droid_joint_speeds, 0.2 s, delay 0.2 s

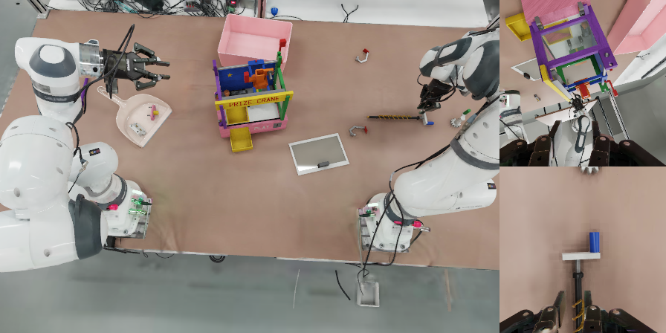R joints 2 19 -23 -130 4 138 65, 449 -718 66, -20 -2 -98, -98 -4 20, 22. L joints 27 -60 -25 -165 -87 94 -52, 330 296 402, 25 -87 -43, 95 13 30, 33. Camera -207 10 1090, 32 1 -95, 5 -100 1

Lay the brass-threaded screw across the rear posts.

[-0.03, 0.06, 0.03, -0.01, 0.03, 0.07, -0.01, 0.74, 0.00, 0.00, 0.00, 0.00, 0.00, 0.00, 0.00, 0.60]
